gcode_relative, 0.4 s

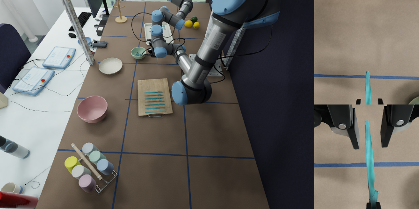R 414 -64 93, 0 0 -100, 100 -1 0, 10. L 411 36 127, 1 -37 -93, 100 2 0, 27. Camera 375 1115 994, 2 -57 -82, -100 -3 0

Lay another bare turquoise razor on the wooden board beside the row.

T1 G91 G1 X-0.2 Y0.3 Z-0.2 A0.0 B0.0 C0.0 S0.0
T2 G91 G1 X-0.4 Y-12.4 Z-26.1 A0.0 B0.1 C0.8 S26.9
